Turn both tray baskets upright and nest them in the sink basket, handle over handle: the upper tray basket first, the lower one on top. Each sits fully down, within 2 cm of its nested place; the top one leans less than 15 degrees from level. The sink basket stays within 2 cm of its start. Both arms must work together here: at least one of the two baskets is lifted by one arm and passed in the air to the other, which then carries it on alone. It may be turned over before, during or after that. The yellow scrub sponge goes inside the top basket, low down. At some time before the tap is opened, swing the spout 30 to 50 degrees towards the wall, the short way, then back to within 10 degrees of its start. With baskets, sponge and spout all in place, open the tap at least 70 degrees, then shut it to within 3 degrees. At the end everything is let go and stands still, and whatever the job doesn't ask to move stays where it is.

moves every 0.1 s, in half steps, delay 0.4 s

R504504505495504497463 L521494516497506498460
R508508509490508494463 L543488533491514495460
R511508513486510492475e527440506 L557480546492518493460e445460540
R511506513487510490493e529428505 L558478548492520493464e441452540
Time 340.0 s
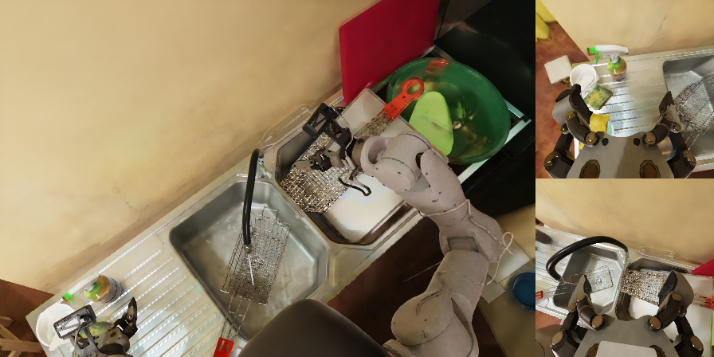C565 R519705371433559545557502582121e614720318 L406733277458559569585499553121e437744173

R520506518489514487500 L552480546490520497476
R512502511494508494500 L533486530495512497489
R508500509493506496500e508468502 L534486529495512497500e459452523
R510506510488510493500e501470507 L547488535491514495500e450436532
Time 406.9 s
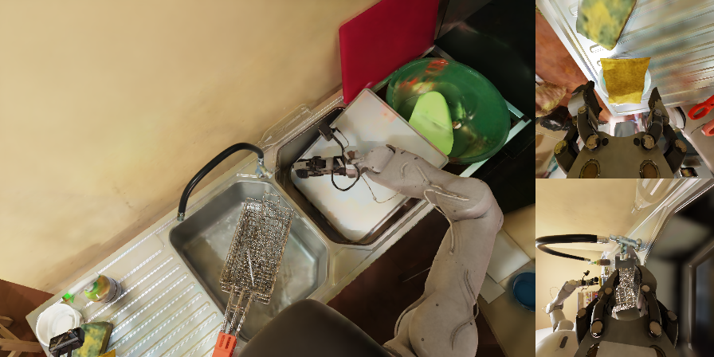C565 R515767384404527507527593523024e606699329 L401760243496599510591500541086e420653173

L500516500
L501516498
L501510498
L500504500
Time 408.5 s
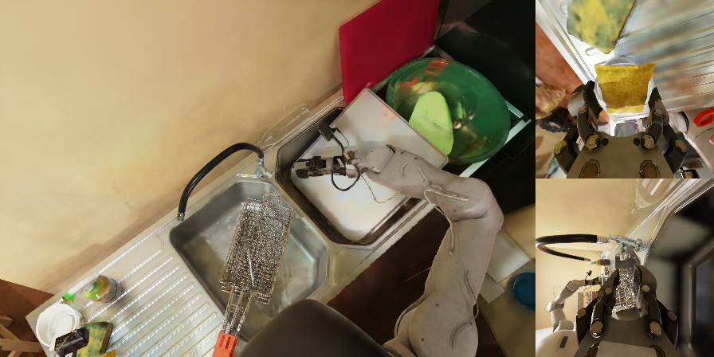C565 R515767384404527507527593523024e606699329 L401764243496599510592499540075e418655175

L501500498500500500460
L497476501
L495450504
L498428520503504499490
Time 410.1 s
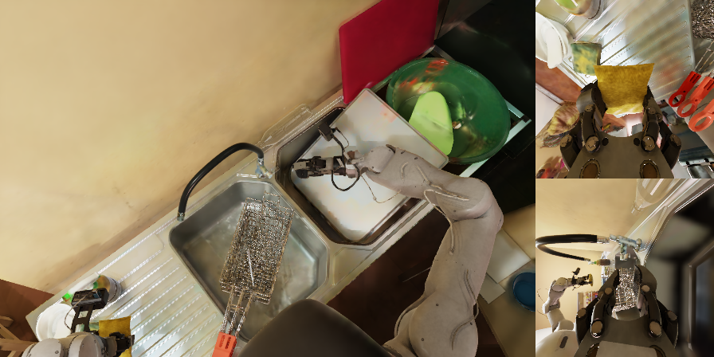C565 R515767384404527507527593523024e606699329 L414743265501599516599497510063e421648183

L546496560504524500490
L547498559504520500490
L549498555504520500490
L554500551505518498490e500514541
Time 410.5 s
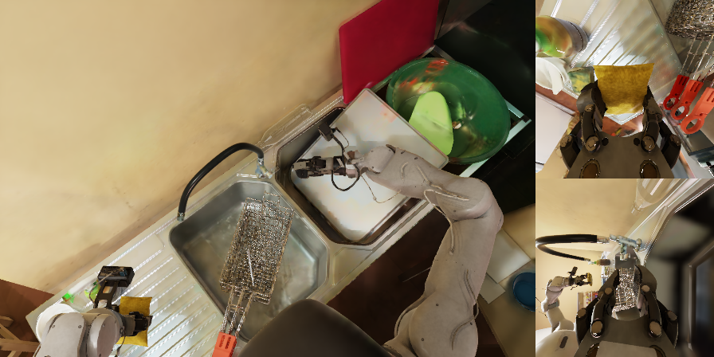C565 R515767384404527507527593523024e606699329 L423742277506598519600496492063e421649192

L558502548505514498490e499516538
L558502544503512499490
L562504542504510500490
L565504539504506500490
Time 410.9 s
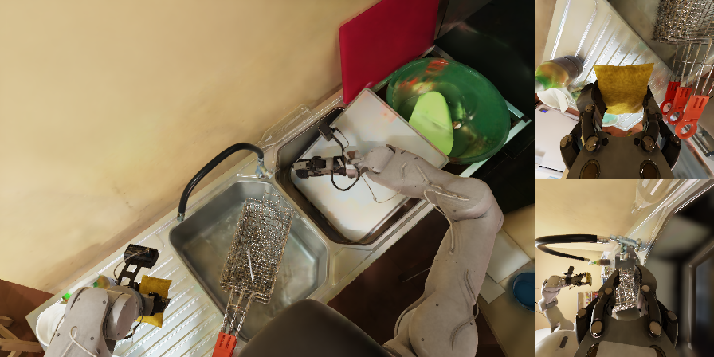C565 R515767384404527507527593523024e606699329 L432742288508597522598497478063e423649202

L567506531503506499490
L570508530504504500490e505514535
L571510529e504518534
L577510527504502497490
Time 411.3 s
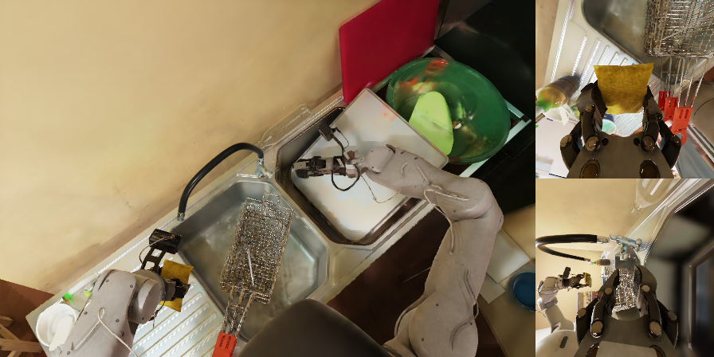C565 R515767384404527507527593523024e606699329 L444742296509597524596497473063e424651209

L548506516
L547506515
L558506523503500499490
L576508529504504500490
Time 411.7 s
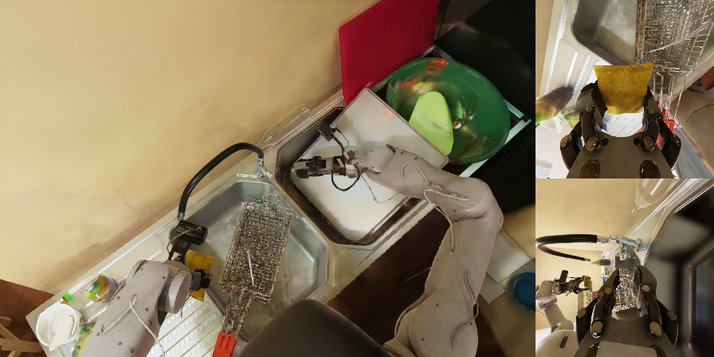C565 R515767384404527507527593523024e606699329 L457744302509596527596498472063e426652216

L544504516
L543510517503502499490e508518527
L554516526e512526536
L562520524
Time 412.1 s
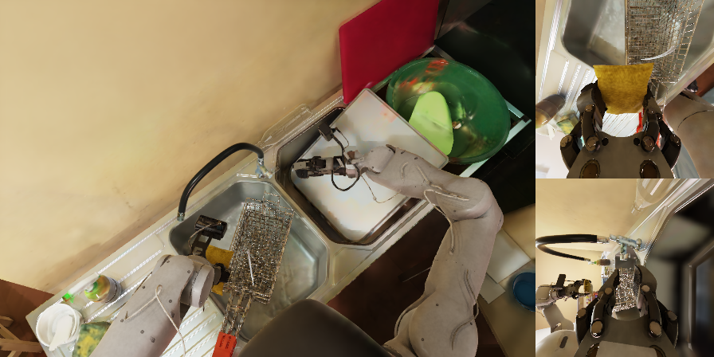C565 R515767384404527507527593523024e606699329 L468745306510595529596499471063e429653223

L555528524
L553538528
L542532519
L530542517
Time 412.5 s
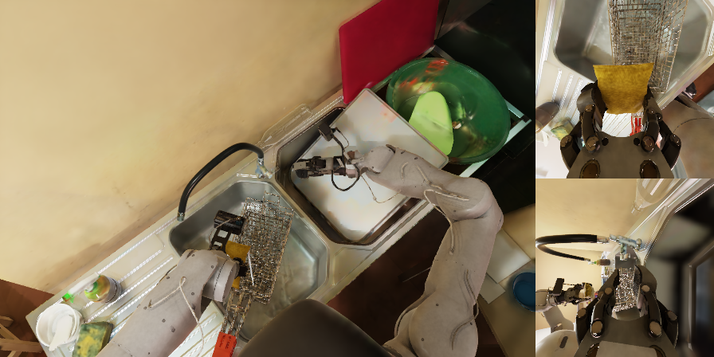C565 R515767384404527507527593523024e606699329 L477748310510595530596499471063e433657230

L524554523499498502490
L520552514
L514554512495500502490e509548528
L506564515495500502490e511558529
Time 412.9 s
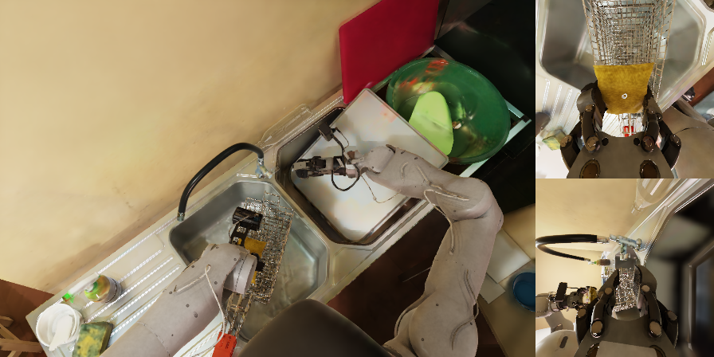C565 R515767384404527507527593523024e606699329 L485755315510595530596499471063e438662237

L513560510494500499490
L510560510493500501490
L507566513492500502490
L505560507492500502490
